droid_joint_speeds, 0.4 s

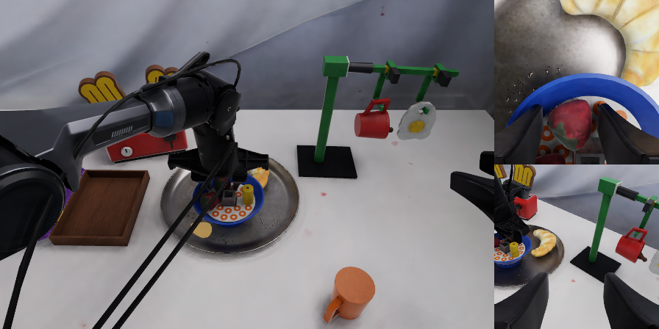R joints -25 53 -24 81 57 -111, 265 -249 247, 82 47 -32, 53 -84 10, 41. L joints -36 131 -108 8 59 -34, 441 43 57, 25 0 -97, -3 -100 -1, 41. Camera 17 -5 497, 73 0 -68, -1 -100 -1

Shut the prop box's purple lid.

[0.00, 0.00, 0.00, 0.00, 0.00, 0.00, 0.57, 0.02, -0.19, -0.02, 0.00, 0.19, 0.03, 0.58]
